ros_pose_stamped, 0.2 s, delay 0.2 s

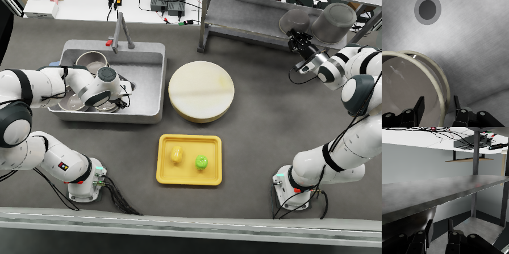R 679 -477 308, 81 59 6, -59 81 1, 26. L 347 409 97, 10 18 -98, -49 -85 -21, 47. Camera -190 7 1220, 35 0 -94, 4 -100 1
right_pose: {position: {x: 0.6794, y: -0.4775, z: 0.3084}, orientation: {x: -0.208, y: 0.652, z: 0.229, w: 0.692}}
right_gripper: {position: 0.0256}
left_pose: {position: {x: 0.3473, y: 0.4094, z: 0.0967}, orientation: {x: -0.961, y: 0.256, z: -0.024, w: 0.102}}
left_gripper: {position: 0.0466}

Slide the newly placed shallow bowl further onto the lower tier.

right_pose: {position: {x: 0.6650, y: -0.4739, z: 0.3092}, orientation: {x: -0.209, y: 0.651, z: 0.228, w: 0.693}}
left_gripper: {position: 0.0063}
